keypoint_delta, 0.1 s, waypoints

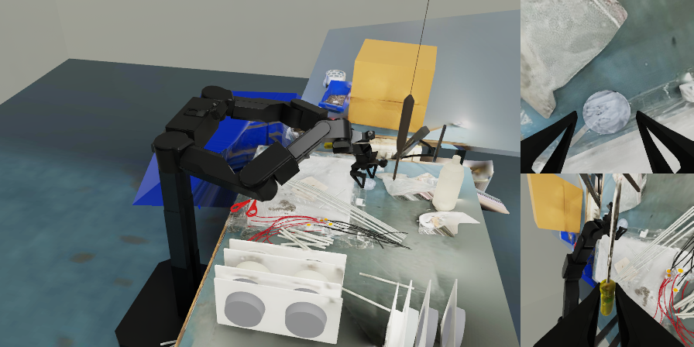R 290 851 1427, 22 69 69, 2 70 -71, 20. L 448 1151 1630, 25 95 -19, -62 1 -79, 85. Base. Camera 1176, 0 56 83, 100 0 0

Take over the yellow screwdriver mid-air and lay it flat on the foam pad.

R501501499498507494497491511 L493452502527499528478501465 B500500500
